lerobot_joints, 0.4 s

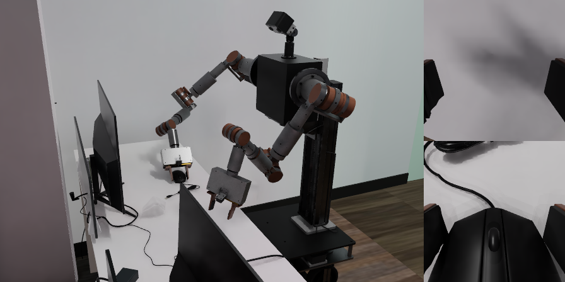R joints -47 68 36 -69 81 53 -53, 481 -45 25, 5 70 -72, 100 -6 2, 67. L joints -114 -106 75 -119 24 120 -25, 464 455 107, 29 2 -96, 61 -77 17, 72. Camera 941 1679 859, -32 -88 -34, -94 34 0
{"right_j1.pos": -46.7, "right_j2.pos": 67.8, "right_j3.pos": 36.0, "right_j4.pos": -69.4, "right_j5.pos": 80.6, "right_j6.pos": 52.7, "right_j7.pos": -53.4, "right_grip.pos": 92, "left_j1.pos": -114.3, "left_j2.pos": -106.1, "left_j3.pos": 74.5, "left_j4.pos": -119.4, "left_j5.pos": 23.6, "left_j6.pos": 119.7, "left_j7.pos": -25.3, "left_grip.pos": 100}

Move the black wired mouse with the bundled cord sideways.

{"right_j1.pos": -46.8, "right_j2.pos": 67.7, "right_j3.pos": 36.1, "right_j4.pos": -69.4, "right_j5.pos": 80.6, "right_j6.pos": 52.7, "right_j7.pos": -53.5, "right_grip.pos": 100, "left_j1.pos": -114.3, "left_j2.pos": -106.1, "left_j3.pos": 74.5, "left_j4.pos": -119.4, "left_j5.pos": 23.6, "left_j6.pos": 119.7, "left_j7.pos": -25.3, "left_grip.pos": 100}
